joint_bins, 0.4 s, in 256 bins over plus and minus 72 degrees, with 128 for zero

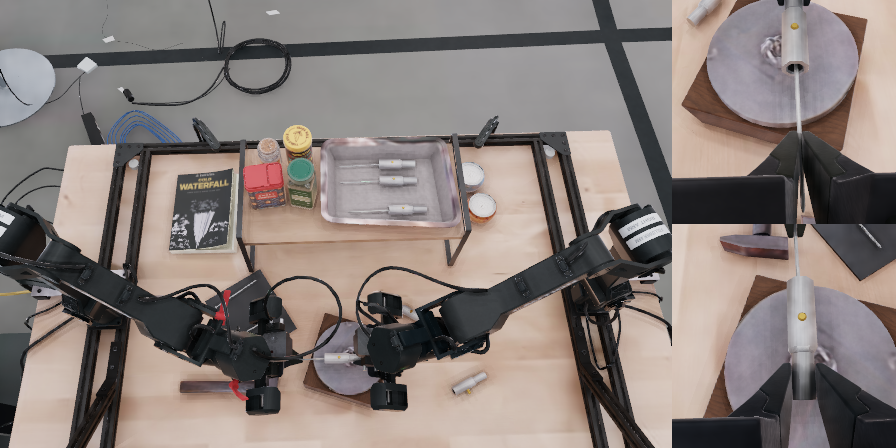R joints 19 105 69 -19 12 16, -115 -14 101, 1 59 -81, 100 -2 0, 12. L joints -25 88 43 -5 -17 -18, -115 97 94, 1 -68 -73, -100 0 -1, 2. Camera -296 31 1046, 42 -1 -91, -3 -100 0

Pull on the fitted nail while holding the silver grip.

128 129 130 127 128 128 0 128 126 127 127 128 128 0
